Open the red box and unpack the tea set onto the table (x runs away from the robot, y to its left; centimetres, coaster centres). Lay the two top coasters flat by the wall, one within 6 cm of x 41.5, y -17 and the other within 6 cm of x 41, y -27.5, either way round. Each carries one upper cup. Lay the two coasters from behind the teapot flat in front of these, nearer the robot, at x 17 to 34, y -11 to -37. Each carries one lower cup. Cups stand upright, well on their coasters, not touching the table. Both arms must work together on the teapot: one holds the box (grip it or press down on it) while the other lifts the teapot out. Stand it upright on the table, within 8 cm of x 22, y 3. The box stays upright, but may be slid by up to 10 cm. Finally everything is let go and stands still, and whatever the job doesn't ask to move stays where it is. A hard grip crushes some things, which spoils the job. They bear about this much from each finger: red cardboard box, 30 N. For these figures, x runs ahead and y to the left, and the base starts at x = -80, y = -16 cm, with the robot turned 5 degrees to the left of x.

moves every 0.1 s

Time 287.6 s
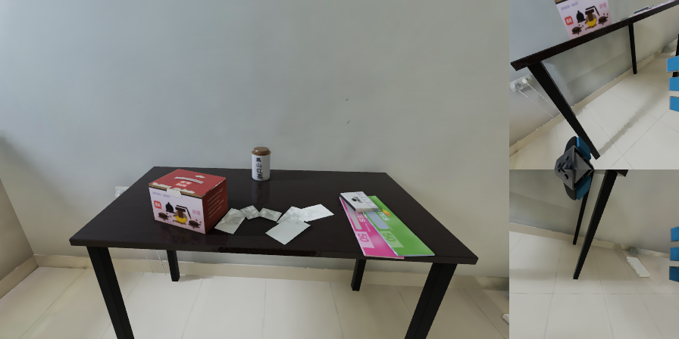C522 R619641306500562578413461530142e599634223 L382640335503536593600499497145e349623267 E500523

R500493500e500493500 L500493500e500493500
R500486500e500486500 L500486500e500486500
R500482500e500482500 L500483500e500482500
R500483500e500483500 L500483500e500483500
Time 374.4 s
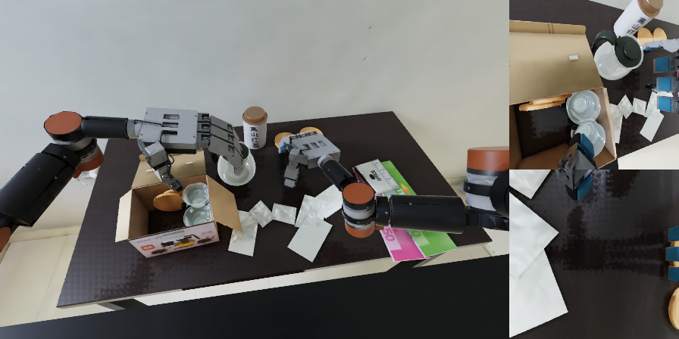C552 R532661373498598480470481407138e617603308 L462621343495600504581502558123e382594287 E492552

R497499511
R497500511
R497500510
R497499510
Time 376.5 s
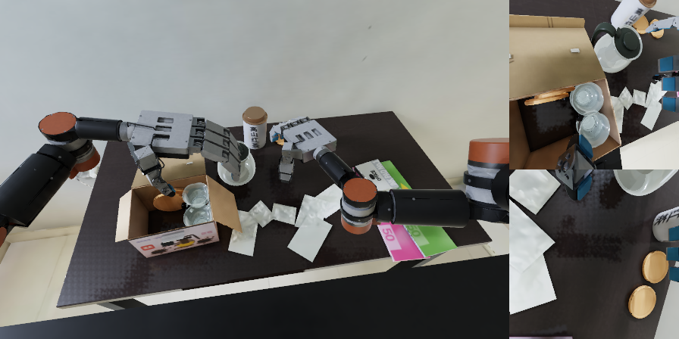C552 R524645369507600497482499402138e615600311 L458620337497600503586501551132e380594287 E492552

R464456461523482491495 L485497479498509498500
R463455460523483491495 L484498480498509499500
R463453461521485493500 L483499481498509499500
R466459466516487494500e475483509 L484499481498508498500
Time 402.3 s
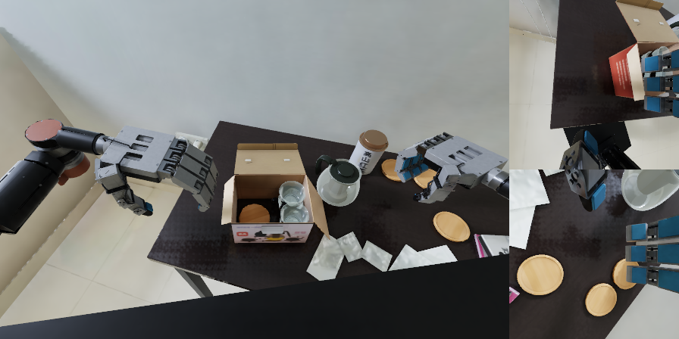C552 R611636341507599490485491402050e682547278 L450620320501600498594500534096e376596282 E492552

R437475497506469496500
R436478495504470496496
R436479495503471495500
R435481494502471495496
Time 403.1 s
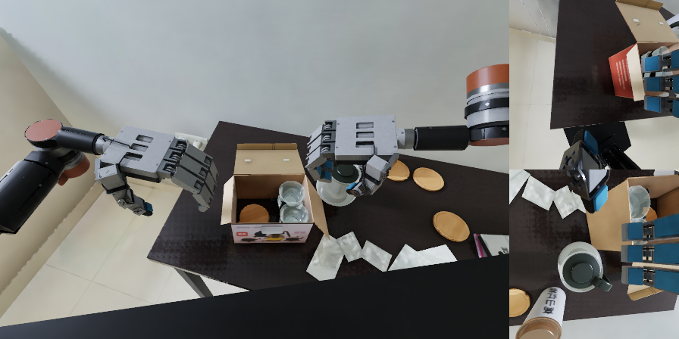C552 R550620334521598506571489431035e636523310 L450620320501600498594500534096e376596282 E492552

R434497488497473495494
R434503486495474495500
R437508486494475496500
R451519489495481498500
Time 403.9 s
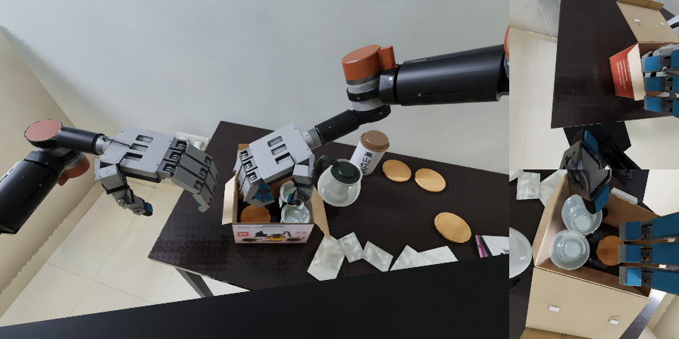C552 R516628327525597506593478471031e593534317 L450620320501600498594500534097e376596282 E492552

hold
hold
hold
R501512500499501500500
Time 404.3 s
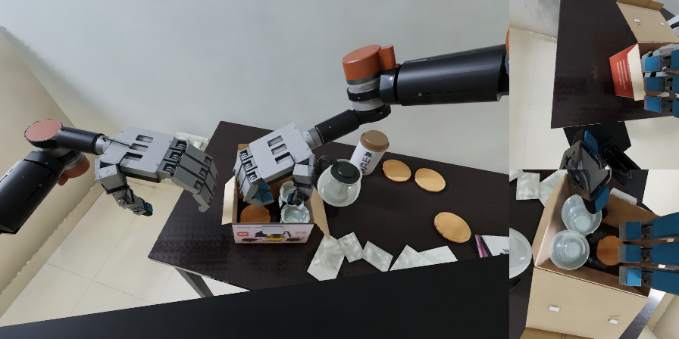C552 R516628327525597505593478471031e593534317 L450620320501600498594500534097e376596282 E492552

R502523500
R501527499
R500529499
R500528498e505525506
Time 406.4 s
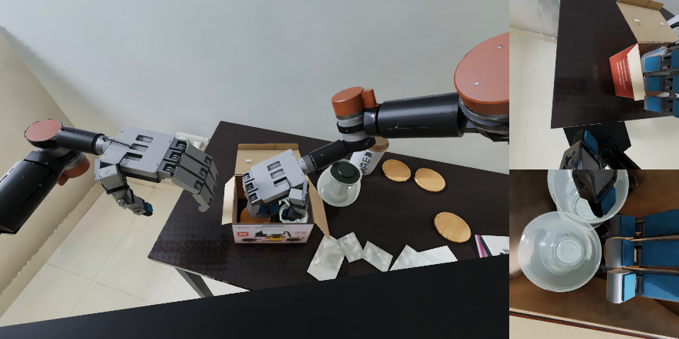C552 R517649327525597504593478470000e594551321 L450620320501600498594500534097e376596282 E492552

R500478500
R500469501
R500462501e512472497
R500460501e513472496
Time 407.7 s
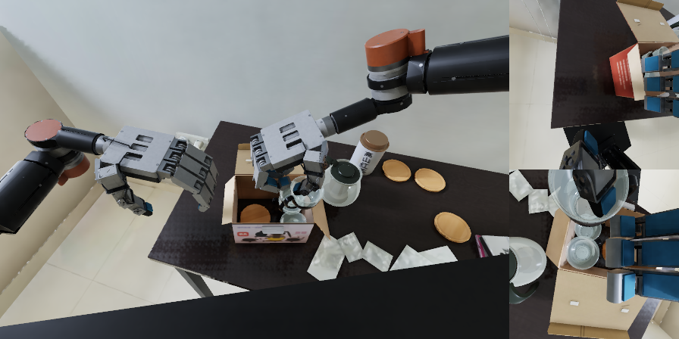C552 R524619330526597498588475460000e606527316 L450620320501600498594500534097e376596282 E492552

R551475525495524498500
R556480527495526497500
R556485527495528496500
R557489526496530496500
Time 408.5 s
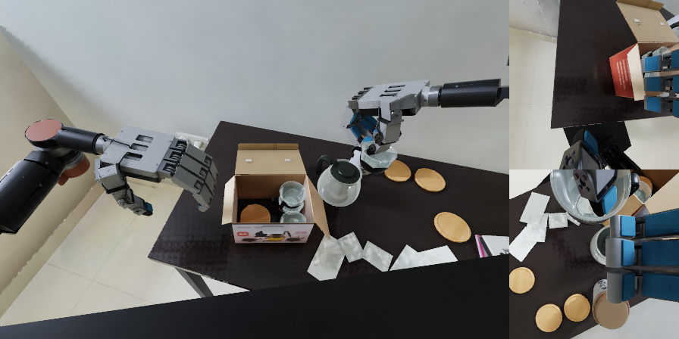C552 R575610353519591462513460410000e643510299 L450620320501600498594500534097e376596282 E492552

R556503523499538493500
R551504521500538494500
R546507519501538495500
R543510517502538495500
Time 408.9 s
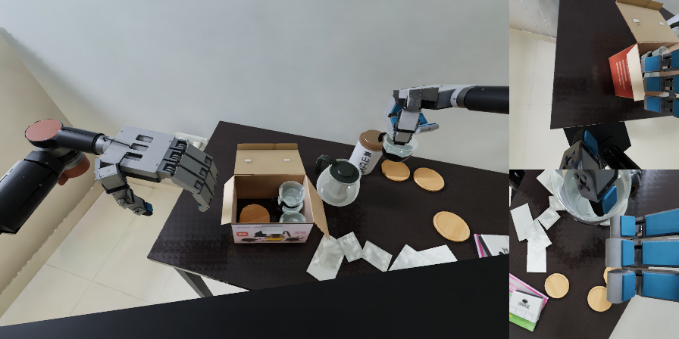C552 R596612362504590456461461417000e657518295 L450620320501600498594500534097e376596282 E492552

R541513515503538494500
R537517514503537494500
R536520513503537494500
R533522511504538495500
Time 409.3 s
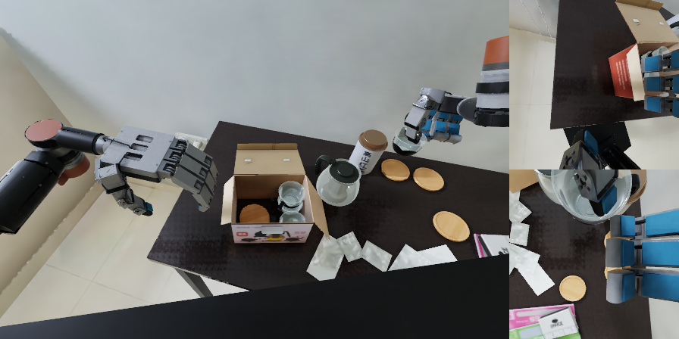C552 R616620369484593466413470461000e645524307 L450620320501600498594500534097e376596282 E492552

R530525509504538496500
R527530508504537497500
R525534507505538498500
R523543505505538499500
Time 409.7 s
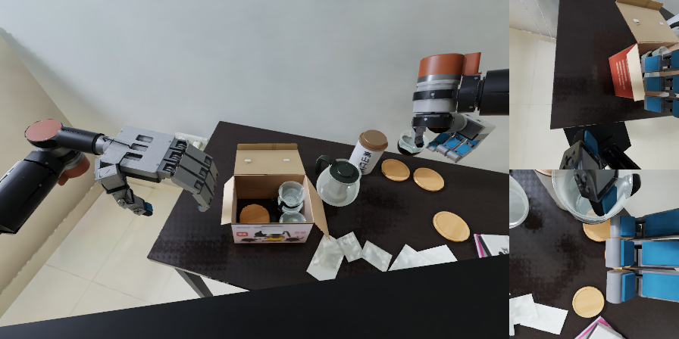C552 R629633374473595488405475516000e630540319 L450620320501600498594500534097e376596282 E492552

R521551504505536500500
R514550502503525500500
R506547499501514500500
R502536499501506500500
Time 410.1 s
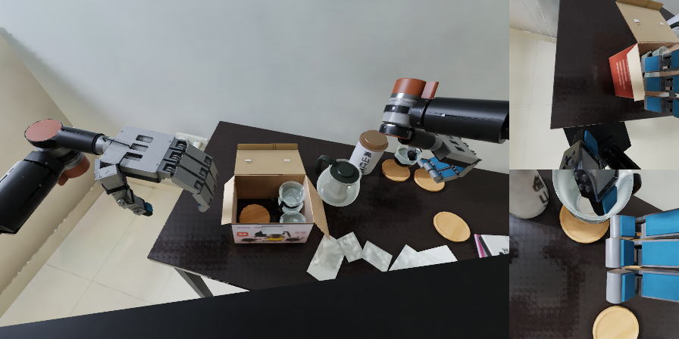C552 R634653375471596503415473545000e620561323 L450620320501600498594500534097e376596282 E492552

R500527498
R500517499
R500511499
R500504500500500500514
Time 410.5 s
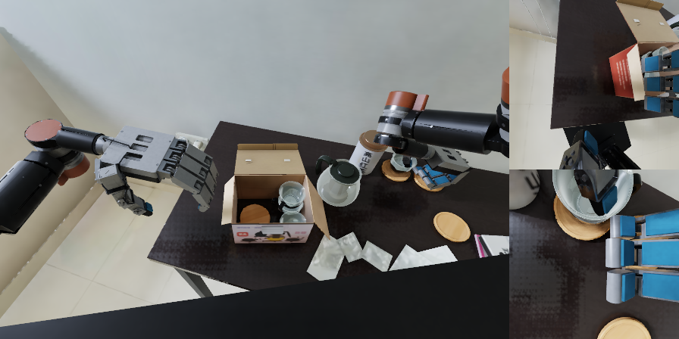C552 R635660375471596503415473545002e617566323 L450620320501600498594500534097e376596282 E492552

R499499500500500500513
R500498500500500500521
R500498500500500500515
R500498500500500500507
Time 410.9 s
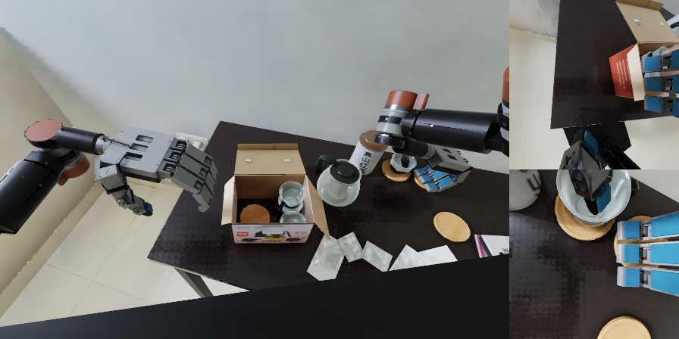C552 R634659375471596503415473545024e618566323 L450620320501600498594500534097e376596282 E492552

hold
hold
hold
R500485499
R500470499
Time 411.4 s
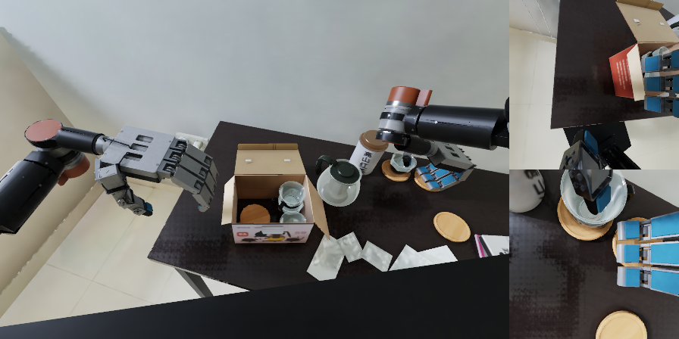C552 R634655374471596503415473545024e619562323 L450620320501600498594500534097e376596282 E492552

R499461498497495499500
R496456496494491498500
R490453492487481497500
R484453486480471496500
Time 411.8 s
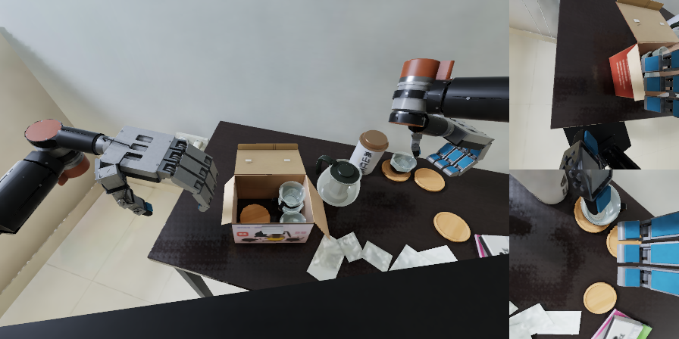C552 R632639371475596484407481533025e624547322 L450620320501600498594500534097e376596282 E492552

R481459486479469498500
R479467486479468501500
R477472485480468504500
R475475485480469505500
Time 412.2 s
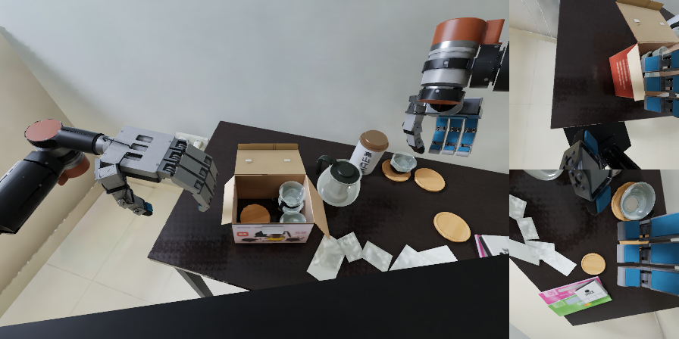C552 R622624363494582444402484488025e630529315 L450620320501600498594500534097e376596282 E492552

R472478486481468507500
R469481487482468510500
R468483486483469512500
R465484487484468513500
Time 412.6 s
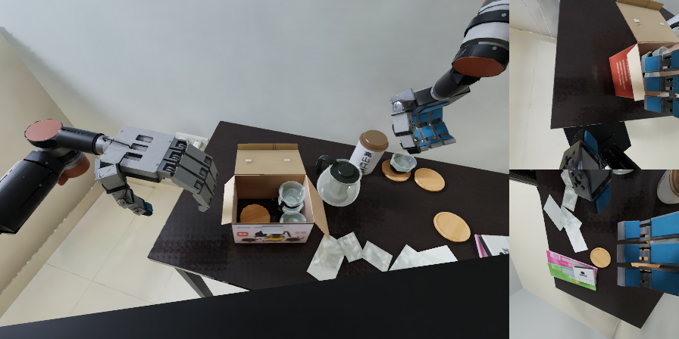C552 R607614356524561424428459444025e640524309 L450620320501600498594500534097e376596282 E492552

R463486488486468514500
R461489488488468516500
R460491488490467517500
R458492488491467517500
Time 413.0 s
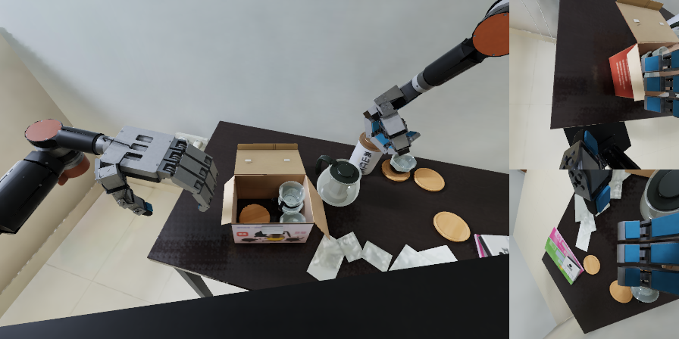C552 R592610351547556432470437428025e645530310 L450620320501600498594500534097e376596282 E492552

R456494489494467517500
R455496489496466517500
R455497489498465517500
R453499489499466517500
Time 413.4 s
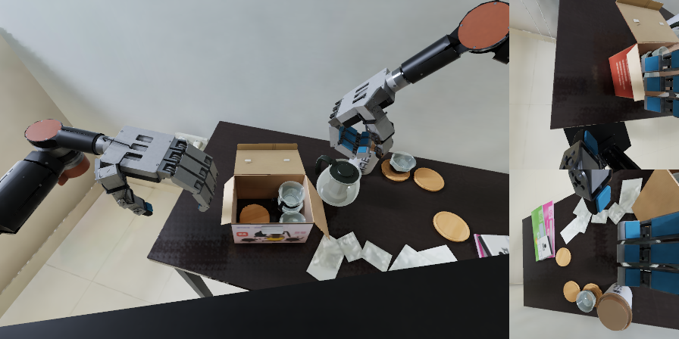C552 R570607346563569465535434434025e641544316 L450620320501600498594500534097e376596282 E492552

R452501490501466516500
R451502490504465516500
R451504490506465516500
R451505491507465515500
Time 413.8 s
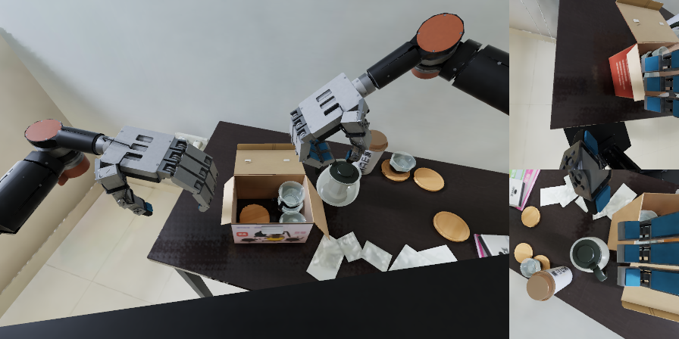C552 R549608343553585506580453462025e626556321 L450620320501600498594500534097e376596282 E492552

R450508490509465513500
R449511491511466513500
R450518492512466512500
R450524492514466510500
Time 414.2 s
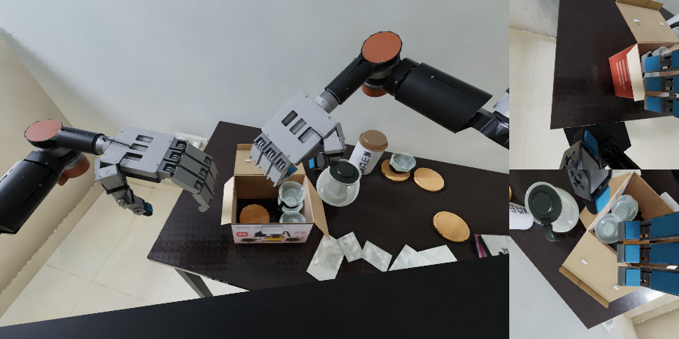C552 R527615341521586546596474505025e605563322 L450620320501600498594500534097e376596282 E492552

R463530491510476507500
R477536494506486504500
R490522497503493501500
R498505497
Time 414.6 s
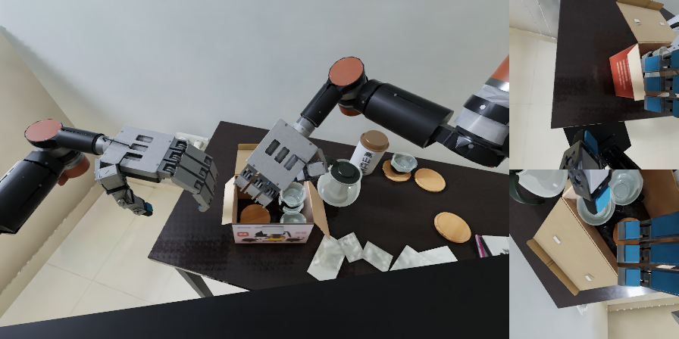C552 R518626339507583556595478522026e593567320 L450620320501600498594500534097e376596282 E492552

hold
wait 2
R499512500
R498524500
R499528499
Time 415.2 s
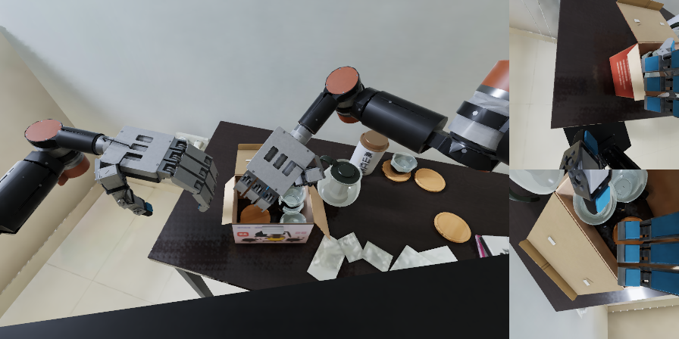C552 R518632339506583556595478522026e591570319 L450620320501600498594500534097e376596282 E492552

R500529499
R500529499
R500528499
R500519499e498510497
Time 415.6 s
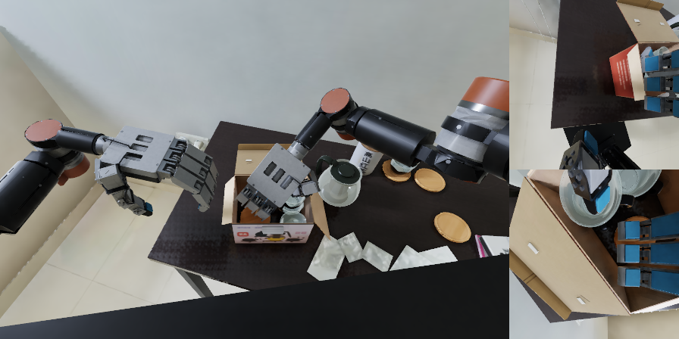C552 R518644339507583556595477522026e588575317 L450620320501600498594500534097e376596282 E492552

R500511499e501507498
R499508500
R499508499
R500505499500501501486e503502500
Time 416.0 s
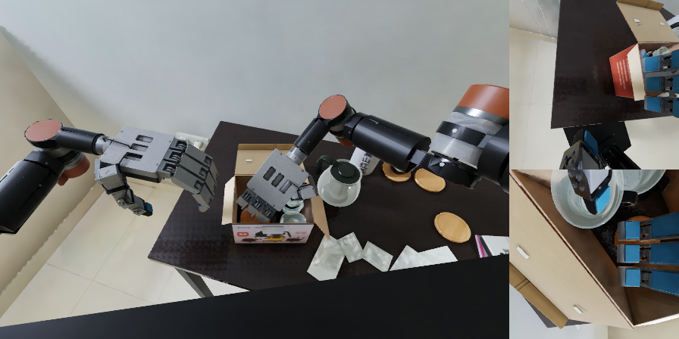C552 R518648339507583556595477522026e587577316 L450620320501600498594500534097e376596282 E492552

R500501500500501501486
R502501501501499499490
R500500500500500500489
R500489500
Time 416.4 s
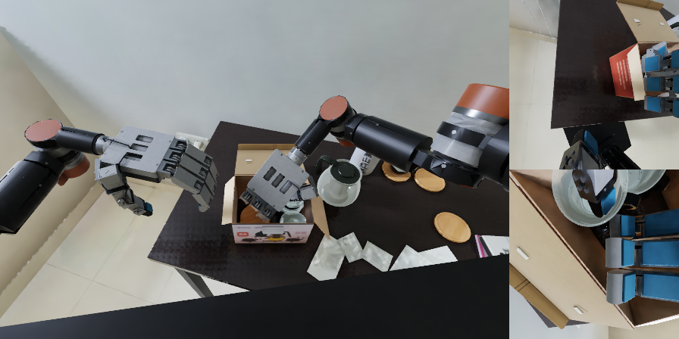C552 R518647339507583556595478521000e589576316 L450620320501600498594500534097e376596282 E492552

R500478500
R500468500
R500462501
R500460502
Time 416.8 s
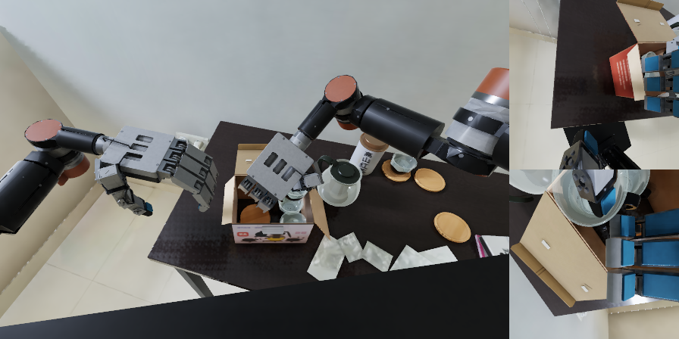C552 R518633339507583555595478521000e592571319 L450620320501600498594500534097e376596282 E492552

R500460501
R500478501
R499496501
hold
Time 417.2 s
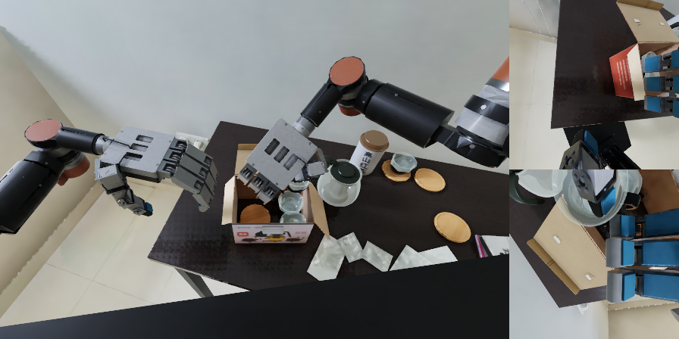C552 R518625339506583556595478521000e593567320 L450620320501600498594500534097e376596282 E492552

hold
hold
R510483503498505499500
R519466505496511499500
R535463511494521498500
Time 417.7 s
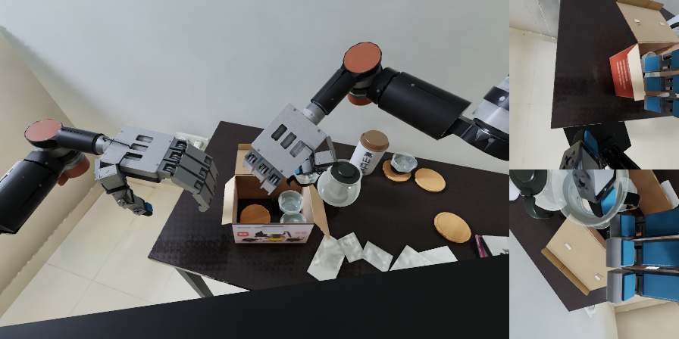C552 R524616340516586549597477509000e603564321 L450620320501600498594500534097e376596282 E492552

R549465514492530496500
R556471516492534494500
R559477516492535492500
R559482516494536491500
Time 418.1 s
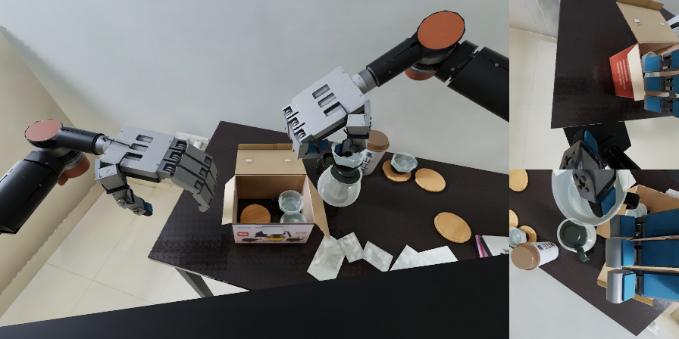C552 R548604346545587520585465462000e630556320 L450620320501600498594500534097e376596282 E492552

R559486516496537489500
R560490515497537488500
R558493514498537488500
R556497513499537487500
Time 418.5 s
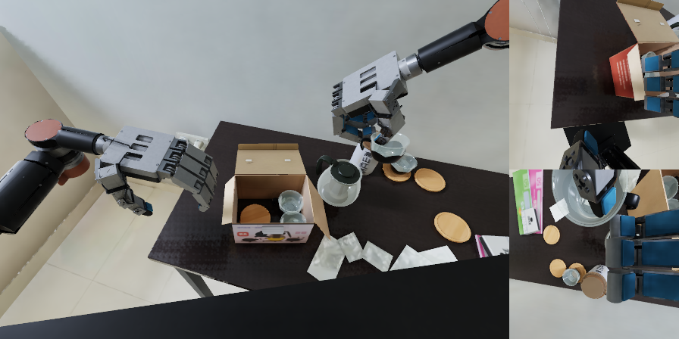C552 R574600351561577481542449425000e649542312 L450620320501600498594500534097e376596282 E492552

R555500513501536487500
R554503512502536487500
R553506511502537487500e505465482
R551508510504536487500e498467486
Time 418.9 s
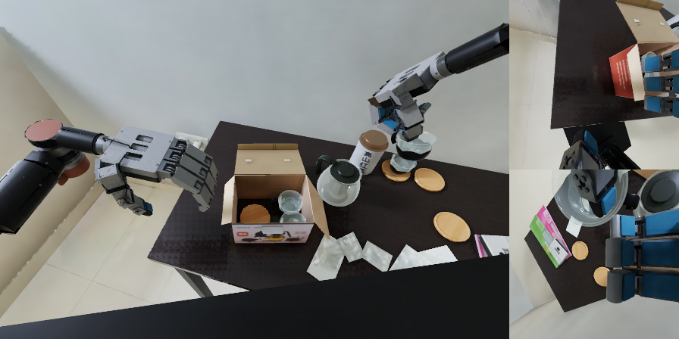C552 R597603356553566447482447417000e653529304 L450620320501600498594500534097e376596282 E492552

R551512509505536486500
R549516508505536488500
R548518508505536489500
R548522507506537490500
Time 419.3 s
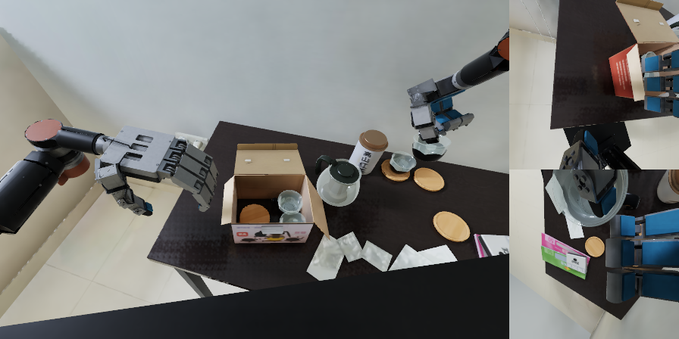C552 R619611359525564427430461441000e649523304 L450620320501600498594500534097e376596282 E492552

R546525506507537490500
R544528504507537491500
R542531504507537493500
R542535504508537495500
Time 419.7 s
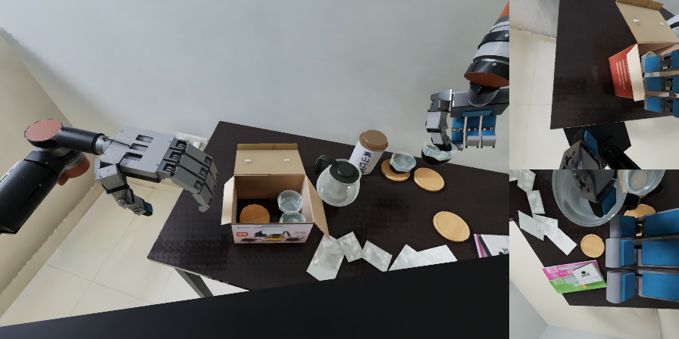C552 R636622362493571430405474482000e644527309 L450620320501600498594500534097e376596282 E492552

R541539503509537496500e490526516
R540544501508536498500e492532516
R538548502509536499500
R527547500507527499500
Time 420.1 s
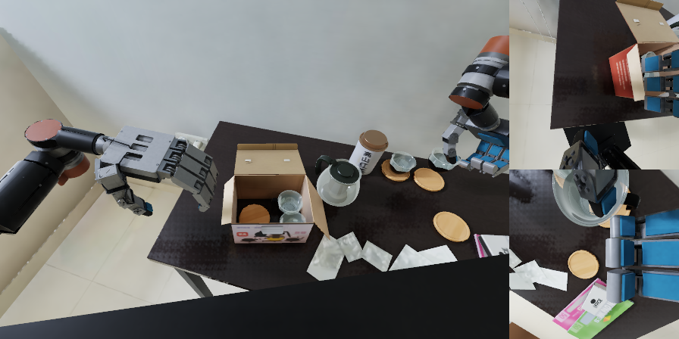C552 R655643363459581458411475538000e641543316 L450620320501600498594500534097e376596282 E492552

R517544498504516500500
R508535499501507501500
R502527499
R500517499
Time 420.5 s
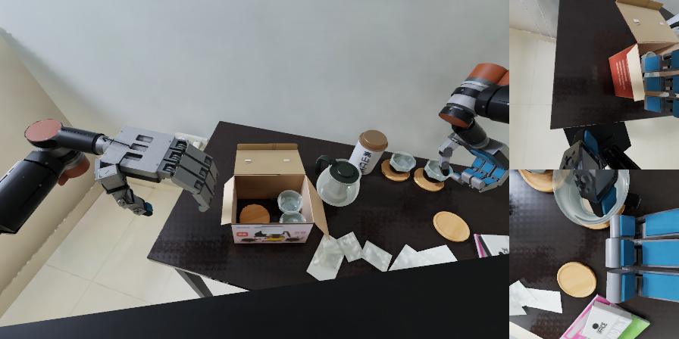C552 R658657363455582464415473546000e640554318 L450620320501600498594500534097e376596282 E492552

R500510499
R500504500500500500514
R499499500500500500513
R500498500500501500521
